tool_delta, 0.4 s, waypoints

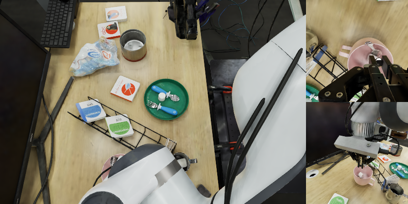R -83 659 -13, -5 100 6, -93 -2 -36, 15. Camera 851, 0 93 37, 100 0 0

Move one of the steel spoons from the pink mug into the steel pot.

R354457469503494506485
